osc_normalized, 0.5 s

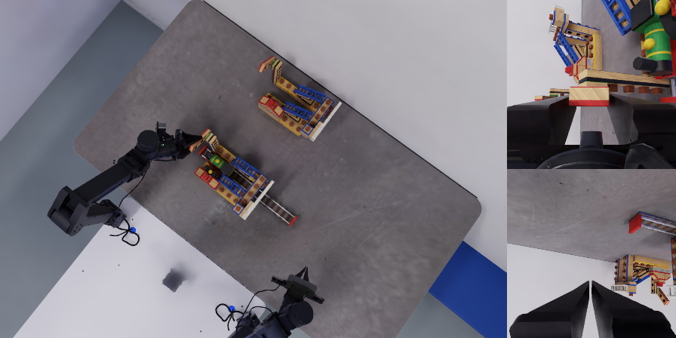R 272 -330 183, 81 13 -57, -24 96 -12, 2. L 395 209 162, 78 -52 -36, -42 1 -91, 31. Camera 296 -116 1526, 10 9 -99, 61 -79 -1

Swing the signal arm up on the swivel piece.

[0.000, 0.000, 0.000, 0.000, 0.000, 0.000, 0.98, 0.032, 0.000, 0.046, 0.005, 0.406, -0.003, 1.00]
